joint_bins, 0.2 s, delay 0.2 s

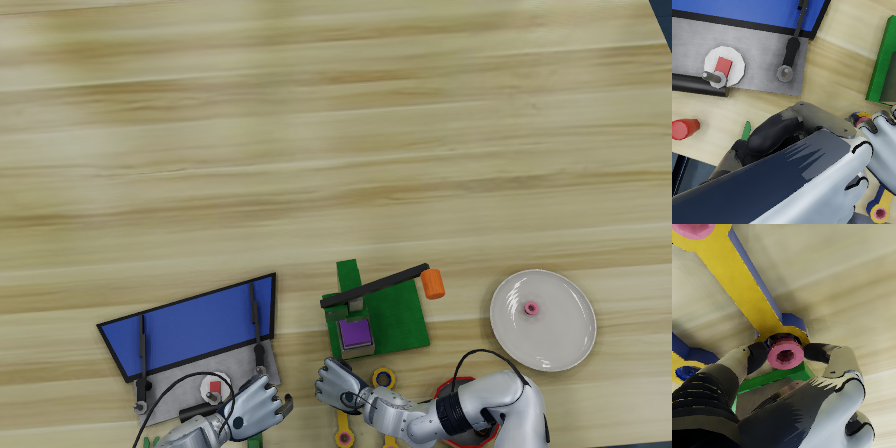R joints -62 -25 110 -11 -56 40 16, 236 55 23, 37 -6 -93, 34 94 7, 24, tips 12 76 135, 13 113 134, -1 78 86, -15 79 84, -29 84 78. L joints -28 115 -66 -38 54 -6 30, 192 173 135, 28 5 -96, 37 -93 6, 59, tips -10 63 136, -14 138 132, 4 82 83, 18 84 81, 32 88 73. Camera 71 45 1030, 43 0 -90, -5 -100 -2

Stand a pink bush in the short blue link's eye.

127 128 127 129 129 126 128 99 128 128 128 128 128 128 128 128 128 128 128 128 128 128 128 128 128 128 128 128 128 128 172 128 128 128 128 128 128 128 128 128 128 128 128 128 128 128
